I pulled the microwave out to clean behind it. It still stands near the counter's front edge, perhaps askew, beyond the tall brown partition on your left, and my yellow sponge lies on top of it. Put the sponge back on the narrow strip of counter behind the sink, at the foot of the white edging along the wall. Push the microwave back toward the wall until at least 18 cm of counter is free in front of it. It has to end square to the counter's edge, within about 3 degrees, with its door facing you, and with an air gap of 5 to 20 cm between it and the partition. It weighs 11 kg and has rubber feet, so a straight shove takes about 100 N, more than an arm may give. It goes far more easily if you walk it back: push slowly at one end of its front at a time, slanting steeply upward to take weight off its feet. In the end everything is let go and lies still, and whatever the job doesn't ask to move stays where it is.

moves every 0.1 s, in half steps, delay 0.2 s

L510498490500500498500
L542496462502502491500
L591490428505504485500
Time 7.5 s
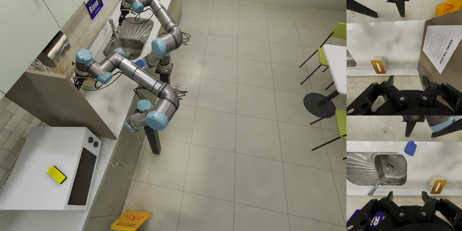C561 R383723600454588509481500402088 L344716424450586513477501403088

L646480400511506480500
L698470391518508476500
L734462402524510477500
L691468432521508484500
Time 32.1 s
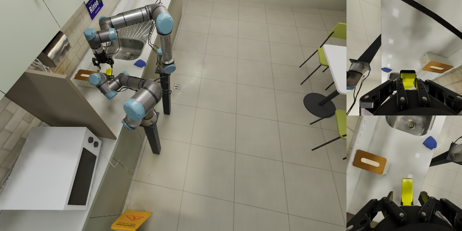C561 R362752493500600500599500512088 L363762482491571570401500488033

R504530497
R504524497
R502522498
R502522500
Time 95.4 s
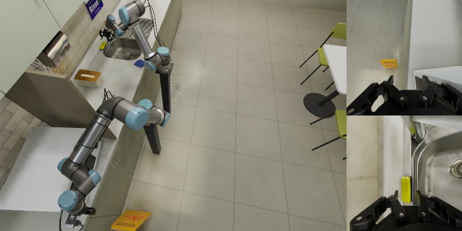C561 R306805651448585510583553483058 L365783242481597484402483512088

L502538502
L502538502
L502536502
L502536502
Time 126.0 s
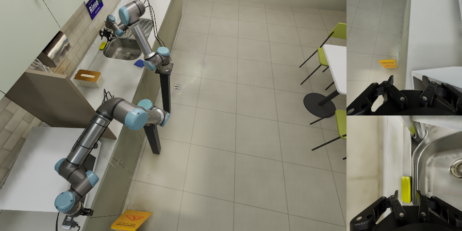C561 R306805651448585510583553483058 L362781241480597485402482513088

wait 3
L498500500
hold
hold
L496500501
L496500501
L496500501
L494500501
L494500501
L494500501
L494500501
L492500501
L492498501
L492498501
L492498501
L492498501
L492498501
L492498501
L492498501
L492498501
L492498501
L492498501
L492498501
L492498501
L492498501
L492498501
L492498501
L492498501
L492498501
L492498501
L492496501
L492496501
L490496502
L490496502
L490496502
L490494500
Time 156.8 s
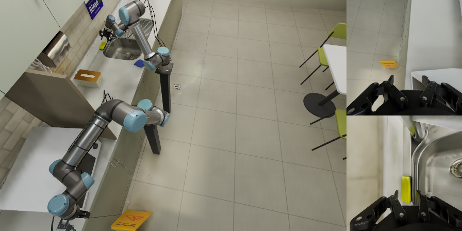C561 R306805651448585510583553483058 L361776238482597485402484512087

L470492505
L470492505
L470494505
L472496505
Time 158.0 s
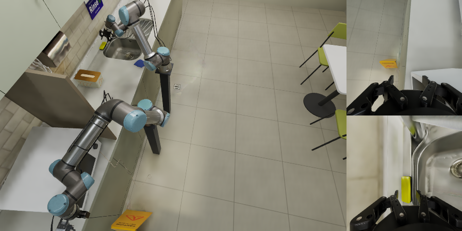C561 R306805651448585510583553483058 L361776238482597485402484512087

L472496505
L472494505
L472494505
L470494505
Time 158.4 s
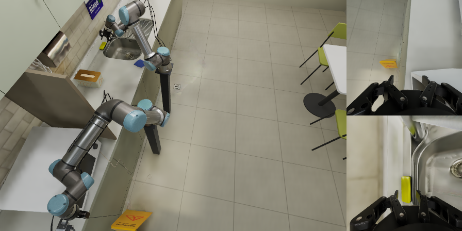C561 R306805651448585510583553483058 L361776238482597485402484512087

L472494505
L472494505
L472494505
L470494505
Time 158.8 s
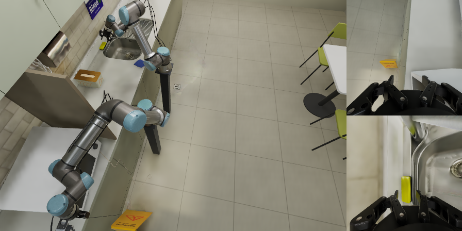C561 R306805651448585510583553483058 L361776238482597485402484512087

L470494505
L470492503
L470494503
L472494505
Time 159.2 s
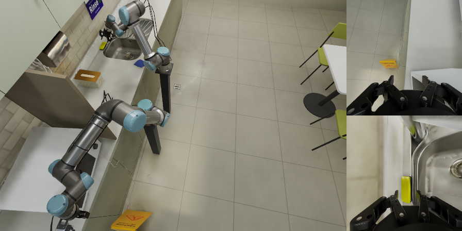C561 R306805651448585510583553483058 L361775238482597485402484512087

L472494505
L470494505
L470494505
L470492505
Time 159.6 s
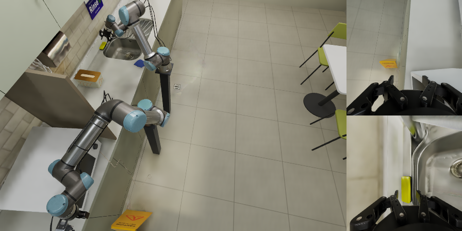C561 R306805651448585510583553483058 L360775238482597485402484512087

L470492503
L470492503
L470492503
L470492503
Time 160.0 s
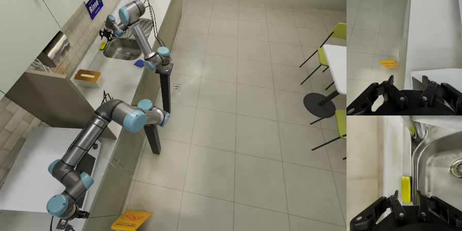C561 R306805651448585510583553483058 L360775238482597485402484512087

L472494505
L472494505
L472494505
L472492505
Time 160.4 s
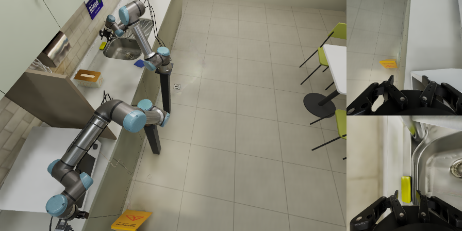C561 R306805651448585510583553483058 L360775238482597485402484512087

L472492505
L472492505
L472492505
L472492505
L472494503
L500500500500500500500
hold
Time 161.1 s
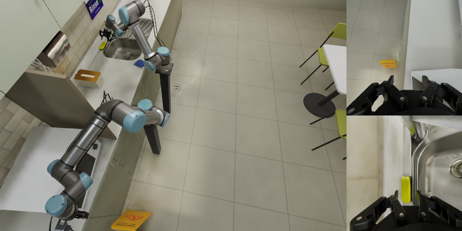C561 R306805651448585510583553483058 L360775238482597485402484512087

L502500500
L504500499
L509508502
L512508508498504502500
L516508511498506502500
L516512511498506502500
L514516508
L509518504
L507520503
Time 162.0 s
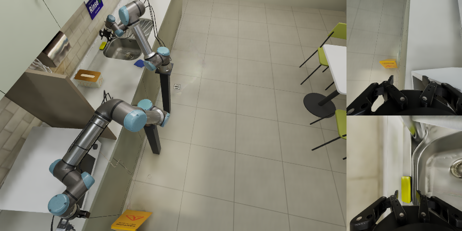C561 R306805651448585510583553483058 L361776239482597485402484514088

L504520501
L504520501
L504520501
L504522501
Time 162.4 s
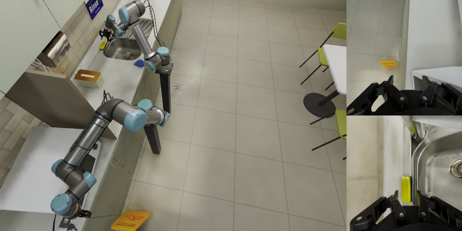C561 R306805651448585510583553483058 L362778239481597485402483514088

L502522502
L502520502
L502518500
L502516500
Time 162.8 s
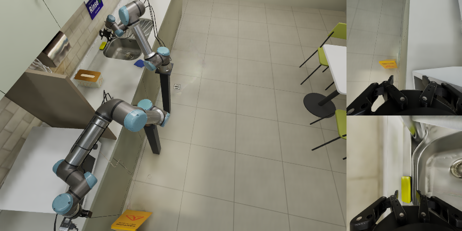C561 R306805651448585510583553483058 L362780239481597485402483515088

L502516500
L502514502
L502512502
L502512502
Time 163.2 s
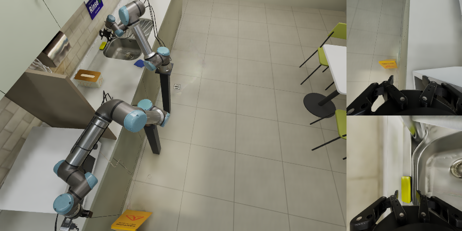C561 R306805651448585510583553483058 L362782239481597485402483515088

L502512502
L502512502
L502512502
L502512500
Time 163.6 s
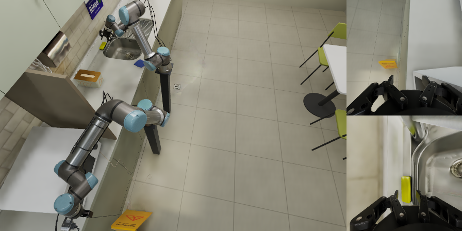C561 R306805651448585510583553483058 L362783239481597485402483515088

L502512500
L502512500
L504512501
L504512501
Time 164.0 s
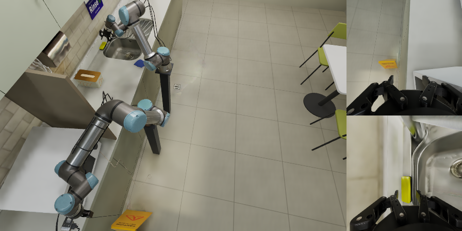C561 R306805651448585510583553483058 L362784239481597485402483515088

L504510501
L502508502
L502506502
L502504500
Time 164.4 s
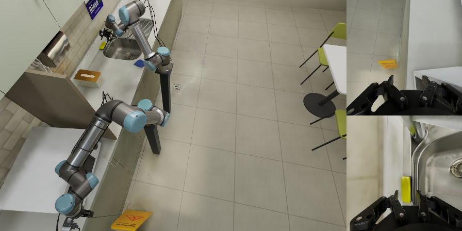C561 R306805651448585510583553483058 L362785239481597485402483515088

L502504500
hold
L498498498
L493492497
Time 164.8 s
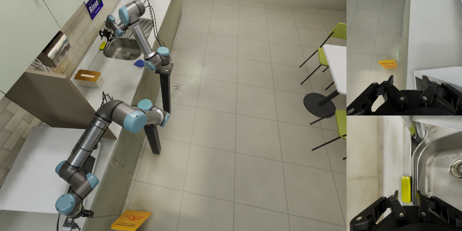C561 R306805651448585510583553483058 L362785239481597485402483515088

L491492498
L489490498
L489492498
L490494500
L492496499
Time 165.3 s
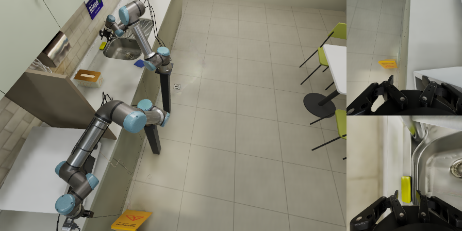C561 R306805651448585510583553483058 L361785239481597485402483514088

L492496501
L492496501
L492496501
L494496499
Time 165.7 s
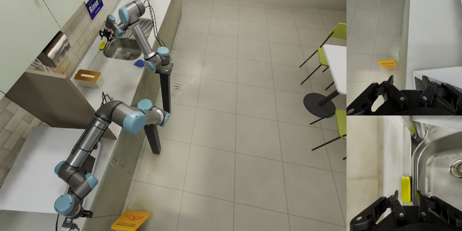C561 R306805651448585510583553483058 L361785239481597485403483514088

L494498499
L496498499
hold
L496498501
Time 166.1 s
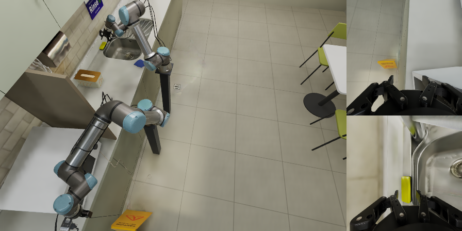C561 R306805651448585510583553483058 L360785239481597485403483514088

L494498501
L494498501
L494498501
L492500501
L492500501
L490500502
L490498502
L490498502
L488498502
L488498502
L488498502
L488498502
L488498502
L486498503
L486498503
L486498503
L486498503
L486498503
L484498503
L484498503
L484498503
L484498503
L484498501
L482498501
L482498501
L482498501
L482498501
L482498501
L482498501
L482498501
L482498501
L482498501
L482498503
L482498503
L482498503
L482498503
L482498503
L482498503
L482498503
L482498503
L482496503
L482496501
L482496501
L480496502
L480496502
L480496502
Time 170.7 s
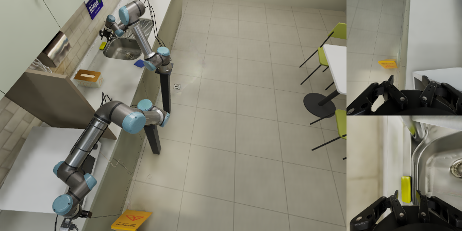C561 R306805651448585510583553483058 L360785238482597485402484514087

L480494502
L480494502
L480494502
L480494502
L478494502
L478492502
L478492502
L478492502
L478492502
L478490502
L478490502
L478490502
L478490500
L476490500
L476490500
L476490500
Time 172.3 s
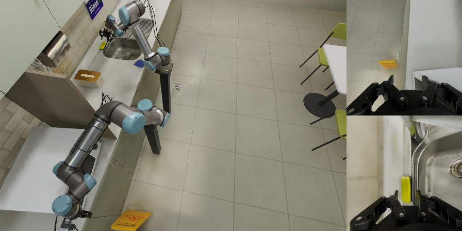C561 R306805651448585510583553483058 L360785238482597485402484514087

L476490502
L476490502
L476490502
L476490502
L476490502
L476490502
L476490502
L476490502
L476490502
L476490502
L476490502
L476490502
L476490502
L476492502
L476492502
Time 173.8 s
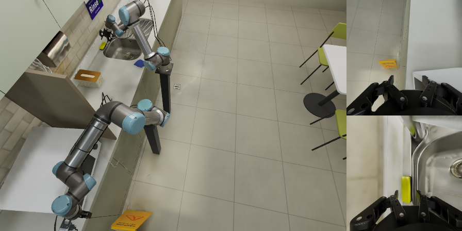C561 R306805651448585510583553483058 L360784238482597485402484513087

L476490502
L476490502
L476490502
L474490503
L474490503
L474488503
L474488503
L474488503
L474488503
L474488503
L474486501
L472486501
L472486501
L472486501
L500500500500500500500
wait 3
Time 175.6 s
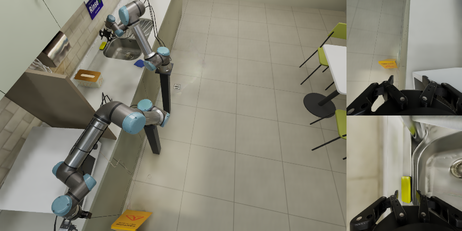C561 R306805651448585510583553483058 L360784238482597485402484514087

hold
L503502504500502502500
L507502507
L508502509499502504500
L507490507
L507476505
L506466501
L504460501
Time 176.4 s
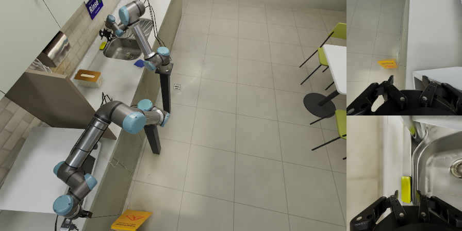C561 R306805651448585510583553483058 L360785238481597486402483515088

L504466501
L504472499
L504482499
L504488499
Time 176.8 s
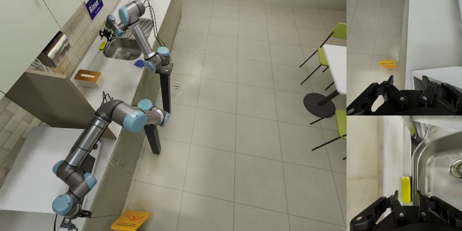C561 R306805651448585510583553483058 L360781239481597485403483515088

L502492500
L502496500
hold
hold
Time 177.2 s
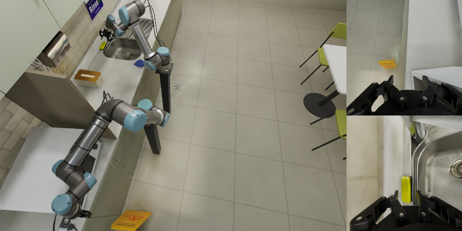C561 R306805651448585510583553483058 L361779239480597485403483515088

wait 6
L498502500
L496502501502500498500
L496502499
L494502499
L494500499
L494500499
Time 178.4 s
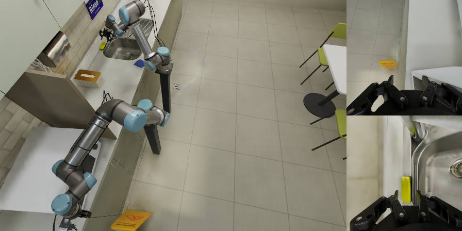C561 R306805651448585510583553483058 L361779239480597485403483515088

L494500499
L494498499
L494498499
L496498499
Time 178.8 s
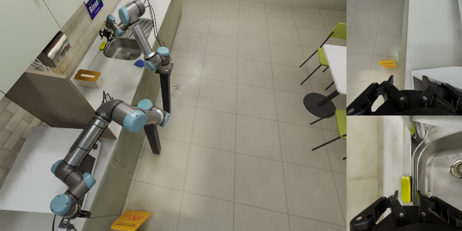C561 R306805651448585510583553483058 L360779239481597486403483515088

L496498501
L496500501
L494500501
L494500501
L492500501
L492500501
L490500502
L490500502
L488500502
L488500502
L488500502
L486498503
L486498503
L486498503
L486498503
L484498503
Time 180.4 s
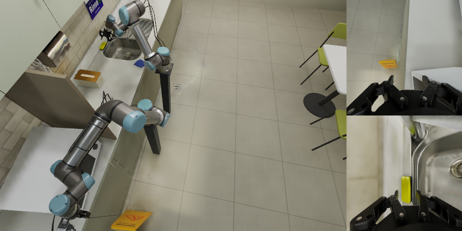C561 R306805651448585510583553483058 L360779238482597485402484514087

L484498503
L484498503
L484498503
L484498503
L482500503
L482500503
L482500503
L482498501
L482498501
L480498502
L480498502
L480500502
L480500502
L480498502
L480498502
L480498502
L480498502
L480500502
L480498502
L480498504
L480498504
L480500504
L480498504
L480498504
L480498502
L478500504
L478500504
L478498504
L478498504
L478498504
L478496504
L478496504
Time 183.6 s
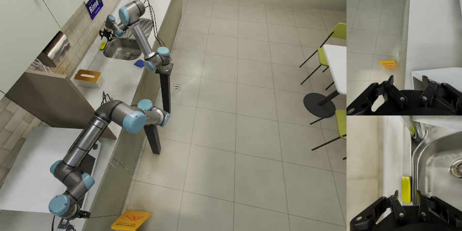C561 R306805651448585510583553483058 L360779238482597485402484514087

L478496504
L478496502
L478496502
L476496502
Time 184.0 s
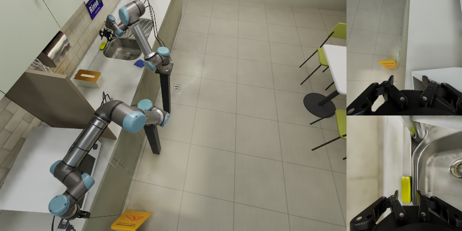C561 R306805651448585510583553483058 L360779238482597485402484514087

L476494502
L476494502
L476494502
L476494504
L500500500500500500500
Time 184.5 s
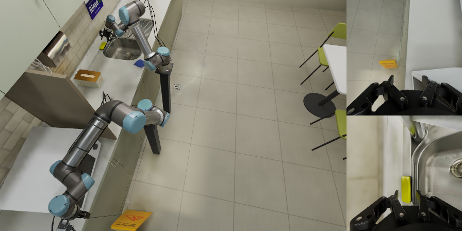C561 R306805651448585510583553483058 L360779238482597486402484514087

hold
L505508503
L505508503
L514502501
L525496502
L525484502501502504500
L525472504501502508500
L516464509504504511500
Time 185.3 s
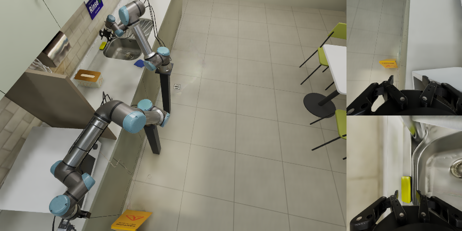C561 R306805651448585510583553483058 L361780238482597486402484514088

L509460515505504517500
L503456516508504519500
L499454518508506521500
L497454519508506523500
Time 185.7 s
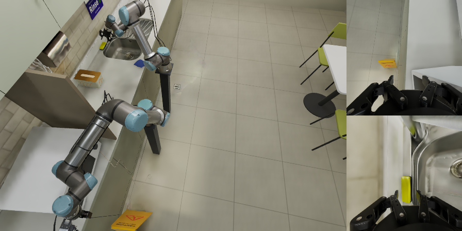C561 R306805651448585510583553483058 L362776239478597487403480515088

L495450517508506523500
L493448518506506523500
L493448518506506523500
L493448518506506523500
